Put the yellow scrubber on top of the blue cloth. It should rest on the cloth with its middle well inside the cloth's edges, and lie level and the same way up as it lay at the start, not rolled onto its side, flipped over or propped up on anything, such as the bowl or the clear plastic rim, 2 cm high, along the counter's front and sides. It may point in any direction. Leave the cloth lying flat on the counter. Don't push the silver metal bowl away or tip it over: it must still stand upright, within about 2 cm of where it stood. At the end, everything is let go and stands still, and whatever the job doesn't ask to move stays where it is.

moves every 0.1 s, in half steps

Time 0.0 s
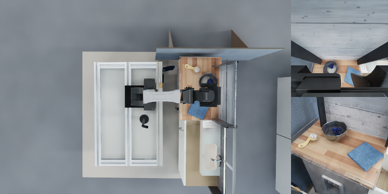C592 R581944242571571502501501400074

R486512513500504504469
R472526526501508507469
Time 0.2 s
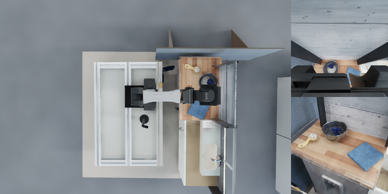C592 R581944243571570502501501400050

R459544541502512513482
R446568548503518520500
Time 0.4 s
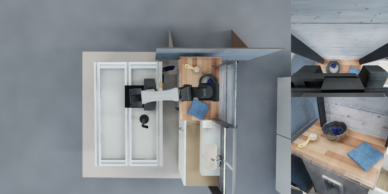C592 R579944248571570502501502400042

R441586545502522526500
R443596542502526530500
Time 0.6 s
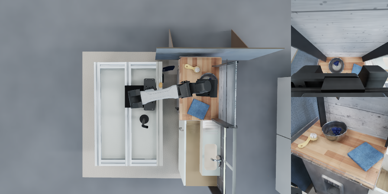C592 R576948253569572502499503400042

R444596540500528530500
R443596537499528531500
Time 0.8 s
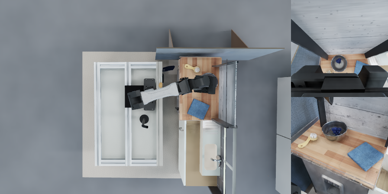C592 R574951257567574501496505400042

R454582518496524528500
R456590517497524530500
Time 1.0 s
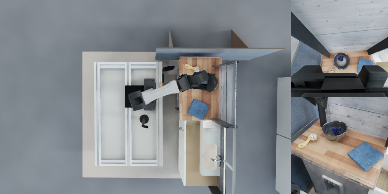C592 R571955261565576500493506400042

R455598523496524532500
R450610537495524534500
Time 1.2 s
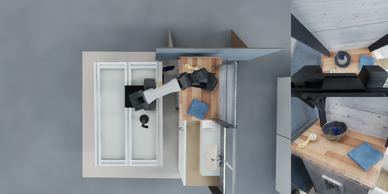C592 R570959265562579498487507401042

R454594522494518531500
R458590518494522528500
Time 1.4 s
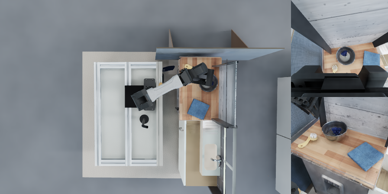C592 R568964269557582498485508401042

R461590522495522527500
R461598529495522529500
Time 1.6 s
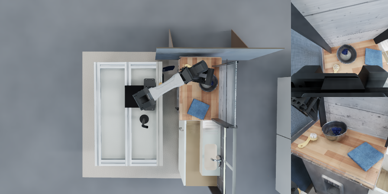C592 R567968272554584496480508402042

R461590522495518527500
R471578511495518522500
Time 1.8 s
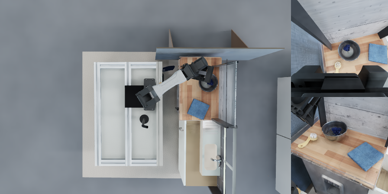C592 R565972275550586495478507403042

R477568508495516518500
R482568508495514518500
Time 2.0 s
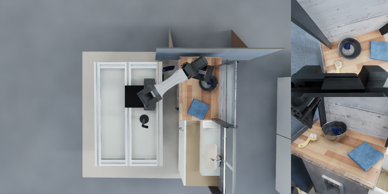C592 R564976277547588494474507404042

R484564509494512515500
R485556506495510513500
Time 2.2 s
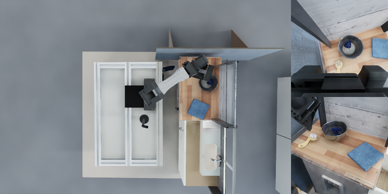C592 R564978278545589493472507404042

R486550504496508511500
R487546502494508511500
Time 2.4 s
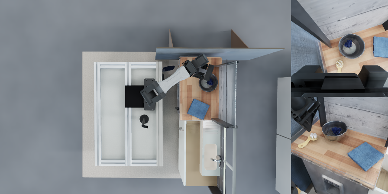C592 R564980279544590493470507405042

R486546504494506511500
R485546506494506511500
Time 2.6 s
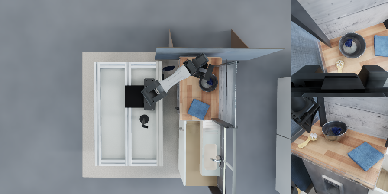C592 R564981280543590492469506405042

R486544504497506510500
R488538500495504509500
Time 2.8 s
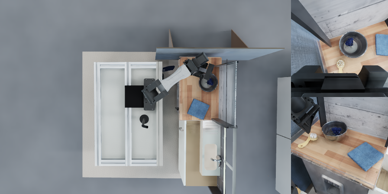C592 R564982281542590492468506405042

R488532498495502509500
R485532494495502509500
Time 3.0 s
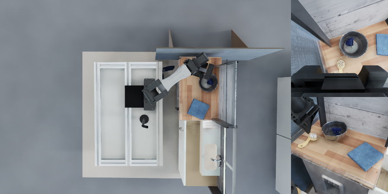C592 R564983281542590492468507406042

R485530494495502509500
R485530494495502509500
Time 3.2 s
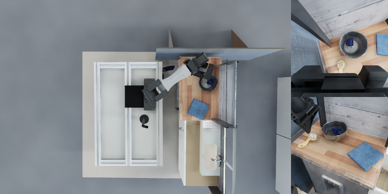C592 R564983281542590492467507406042

R485530494493502508500
R485526494493500508500
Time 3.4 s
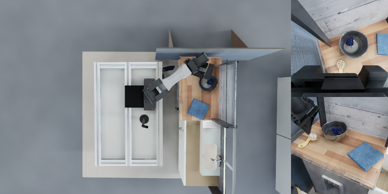C592 R564984281541591491467506406042

R485520494494500506500
R490512492
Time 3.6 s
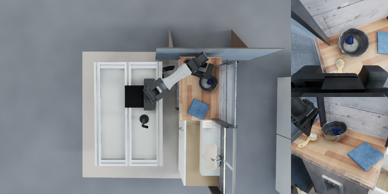C592 R563986281539591490467504406042

R494506494
R497502496
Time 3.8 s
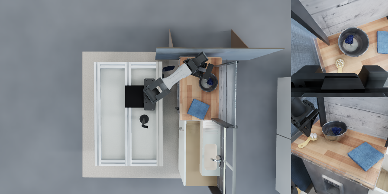C592 R563986281539592490467504406042

R497502496
R497502496
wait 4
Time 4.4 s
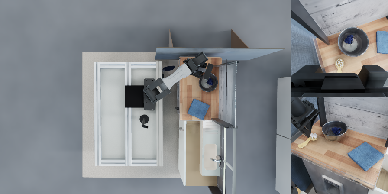C592 R563986280539591490467503406042

R500518500
R499532502
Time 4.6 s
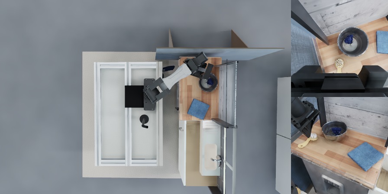C592 R562988280538592489467502406042

R500540504
R504534509
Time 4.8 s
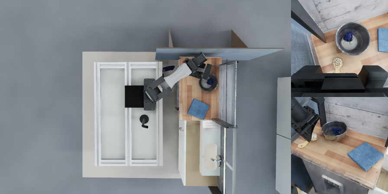C592 R560992279536592487467500406042

R511522513506500494500
R516514513507500492500
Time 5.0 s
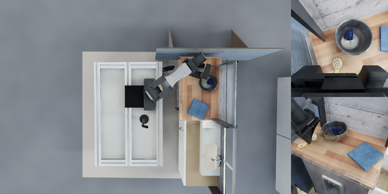C592 R560994279536592487467500406042

R516512513507500492500
R514512512506500494500
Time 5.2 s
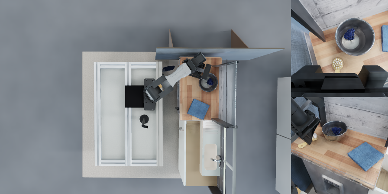C592 R560995280537592488467501406042

R512514511506500494500
R512514511505500496500
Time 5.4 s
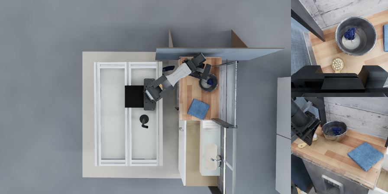C592 R561996280537592488467501406042

R512508511505500496500
R512502511505500496500
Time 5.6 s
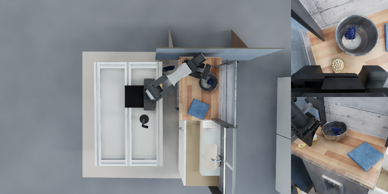C592 R561998280537592488467501406042

R510496510505500496500
R509496509505500496500
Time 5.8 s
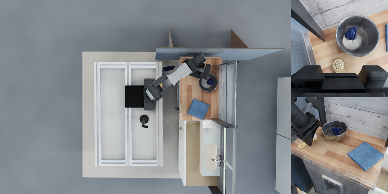C592 R561998280537592488467501406042

R507496508
R505496507
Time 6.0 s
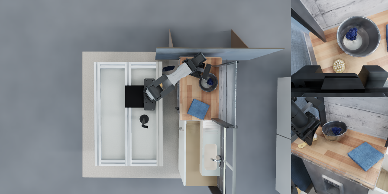C592 R562998281538592489467502406042

R503498504
hold
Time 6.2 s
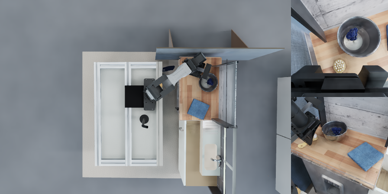C592 R562998281539592489467503406042

hold
hold
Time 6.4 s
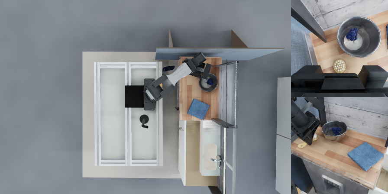C592 R562998281539592489467503406042

R499498502500500500460
R499498502500500500460
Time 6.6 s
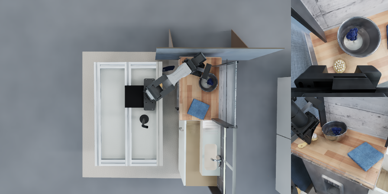C592 R562998281539592489467503406021

R500498500500500500473
R500498500500500500487
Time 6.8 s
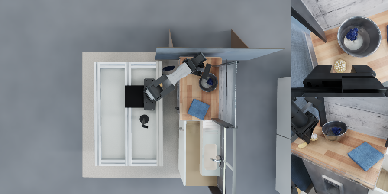C592 R562998281539592489467503406013

R500498500500500500488
R500498500500500500488
hold
R498484499
R498468499
R494440499
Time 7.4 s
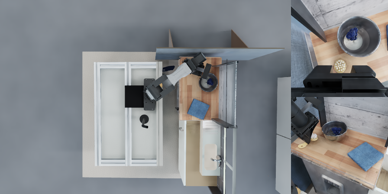C592 R562998281539592489467503406013

R491412500
R480392503
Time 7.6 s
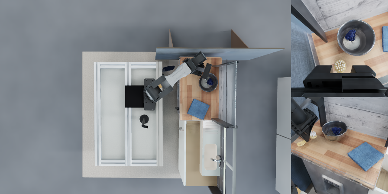C592 R561992281539592489467503406013

R468390501
R465426492
